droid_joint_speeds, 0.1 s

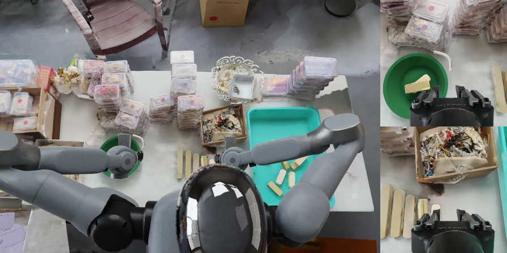R joints 8 51 -93 126 131 13 68, 289 -110 107, 27 2 -96, -1 -100 -2, 35. L joints 120 26 -35 -138 -127 -4 -45, 291 268 171, 34 0 -94, 0 -100 0, 35. Camera -19 49 1329, 35 -1 -94, 0 -100 1

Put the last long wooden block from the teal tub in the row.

[0.22, -0.57, -0.21, 0.21, -0.14, -0.30, -0.22, 0.67, 0.00, 0.00, 0.00, 0.00, 0.00, 0.00, 0.00, 0.67]
